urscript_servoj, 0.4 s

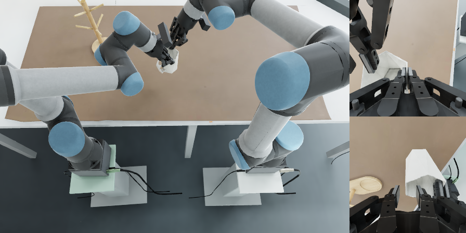R joints -161 -84 103 -110 -58 97, 404 16 266, -16 51 -85, -97 -23 4, 29. L joints -241 -97 128 -151 -96 14, 332 21 240, 15 -49 -86, -97 -23 -4, 3. Camera -298 10 1035, 42 0 -91, -2 -100 0
servoj([-2.8051, -1.4698, 1.7967, -1.9229, -1.0117, 1.6901]) # right
rq_move(168) # right
servoj([-4.2147, -1.6972, 2.2262, -2.6300, -1.6721, 0.2463]) # left
rq_move(245) # left

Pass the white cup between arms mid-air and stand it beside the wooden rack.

servoj([-2.8277, -1.4929, 1.7712, -1.8685, -1.0143, 1.6627]) # right
rq_move(0) # right
servoj([-4.2147, -1.6972, 2.2253, -2.6298, -1.6721, 0.2463]) # left
rq_move(254) # left
